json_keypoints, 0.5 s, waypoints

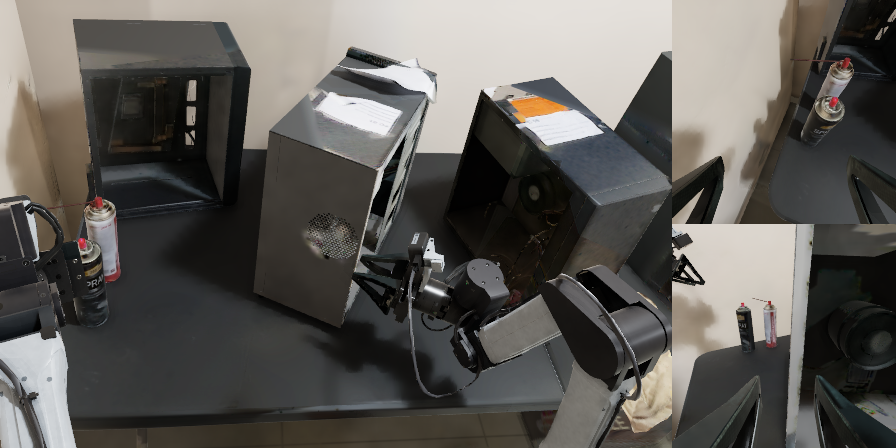R 343 -70 183, 44 89 7, 90 -44 -1, 41. L 261 407 266, 76 27 -59, 34 -94 0, 91. Camera -258 158 862, 71 -19 -68, -12 -98 15
{"right": {"points": [290.2, -177.3, 174.8, 315.9, -56.5, 183.1, 370.6, -83.5, 182.4]}, "left": {"points": [170.5, 373.9, 336.6, 280.3, 354.9, 265.7, 242.5, 458.8, 265.6]}}

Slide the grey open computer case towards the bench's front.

{"right": {"points": [311.1, -141.0, 169.8, 343.0, -21.6, 176.2, 395.6, -50.7, 173.3]}, "left": {"points": [170.4, 373.9, 336.5, 280.4, 354.5, 265.6, 242.3, 459.4, 265.5]}}
